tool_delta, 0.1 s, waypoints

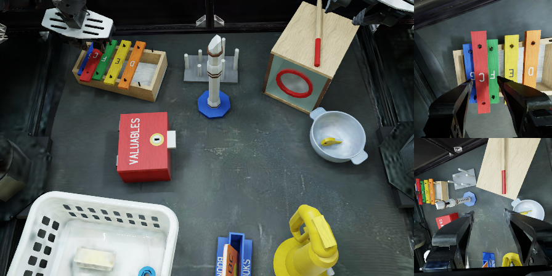R 222 439 449, -25 87 42, 92 35 -17, 45. L -274 676 582, 7 96 25, 97 -1 -23, 38. Camera 770, 0 89 45, 100 1 0

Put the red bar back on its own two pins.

R500500500500500499500 L498496506502499499501
